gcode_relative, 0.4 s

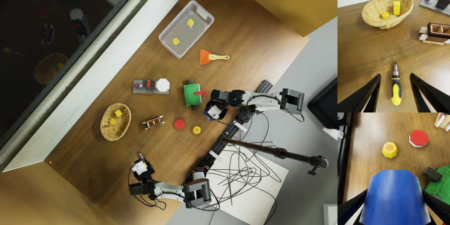R 170 -54 71, 6 62 -79, 100 -7 2, 74. L 305 415 104, 65 -24 -72, -35 -94 0, 54. Camera 314 157 1424, 4 -5 -100, -77 -64 0

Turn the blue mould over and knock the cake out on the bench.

T1 G91 G1 X2.2 Y-28.8 Z-12.8 A13.2 B-4.7 C3.5 S33.8
T2 G91 G1 X0.0 Y0.0 Z0.0 A0.0 B0.0 C0.0 S54.7
